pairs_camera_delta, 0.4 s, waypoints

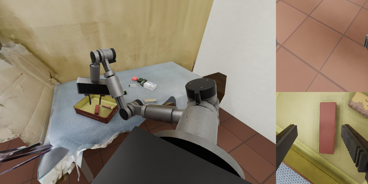R -254 64 709, -24 68 69, 96 6 28, 46. L -641 697 337, -63 35 69, 50 -49 71, 92. Base. Head -59 35. Camera 536, 0 -81 -58

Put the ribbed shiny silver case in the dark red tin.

R: position x=+1 y=-13 z=-10 rotation rx=+2.7 ry=-2.8 rz=+3.8 grip=+7 | L: position x=+1 y=+0 z=+0 rotation rx=+0.1 ry=+0.1 rz=+0.1 | base forward=+0 left=+0 turn_left=+0.0 | head pan=+0.1 tilt=+0.0
